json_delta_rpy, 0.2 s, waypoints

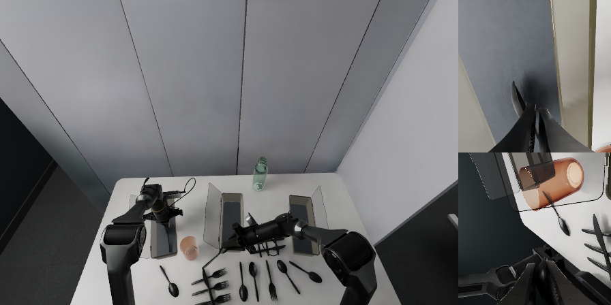R 242 24 162, -11 90 -42, -23 -44 -87, 6. L 386 281 49, -10 -6 -99, 9 -99 6, 0. Camera -62 36 976, 68 -4 -73, -5 -100 1

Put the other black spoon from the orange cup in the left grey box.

{"right": {"position": {"x": 1.9, "y": -1.0, "z": -4.2}, "rotation": {"roll": -0.2, "pitch": 0.6, "yaw": -0.7}, "grip": 0.00}, "left": {"position": {"x": -0.3, "y": 0.1, "z": -0.2}}}
